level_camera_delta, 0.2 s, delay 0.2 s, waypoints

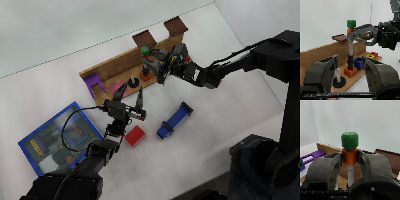R -22 588 391, -90 0 43, 43 4 90, 26. L -63 614 282, 31 1 95, 95 0 -31, 48. Camera 763, -1 94 35, 100 1 0

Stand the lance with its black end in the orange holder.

R500514502501501500474 L499500500500500500501
